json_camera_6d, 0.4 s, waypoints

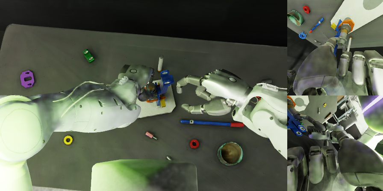R 103 8 778, -77 28 57, 24 96 -15, 29, tips -51 -71 199, -48 -108 198, -29 -73 101, -9 -77 96, 10 -85 87. L 22 -28 952, 24 26 94, -7 -96 28, 23, tips -44 80 194, -44 112 194, -23 80 98, -2 81 92, 15 86 84. Camera 1053, 0 -28 -96
{"right": {"position": [0.103, 0.008, 0.778], "rotation": [0.585, -0.020, 0.811, 0.240, 0.959, -0.149], "gripper": 0.029, "thumb": [-0.051, -0.071, 0.199], "index": [-0.048, -0.108, 0.198], "middle": [-0.029, -0.073, 0.101], "ring": [-0.009, -0.077, 0.096], "little": [0.010, -0.085, 0.087]}, "left": {"position": [0.022, -0.028, 0.952], "rotation": [-0.969, 0.131, 0.211, -0.068, -0.957, 0.282], "gripper": 0.023, "thumb": [-0.044, 0.080, 0.194], "index": [-0.044, 0.112, 0.194], "middle": [-0.023, 0.080, 0.098], "ring": [-0.002, 0.081, 0.092], "little": [0.015, 0.086, 0.084]}}

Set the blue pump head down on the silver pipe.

{"right": {"position": [0.103, 0.007, 0.778], "rotation": [0.585, -0.020, 0.811, 0.240, 0.959, -0.150], "gripper": 0.031, "thumb": [-0.051, -0.071, 0.199], "index": [-0.048, -0.107, 0.197], "middle": [-0.029, -0.073, 0.101], "ring": [-0.009, -0.077, 0.096], "little": [0.010, -0.085, 0.087]}, "left": {"position": [0.023, -0.026, 0.958], "rotation": [-0.969, 0.131, 0.211, -0.068, -0.957, 0.281], "gripper": 0.000, "thumb": [-0.044, 0.080, 0.195], "index": [-0.044, 0.112, 0.194], "middle": [-0.023, 0.080, 0.098], "ring": [-0.002, 0.081, 0.092], "little": [0.015, 0.086, 0.084]}}
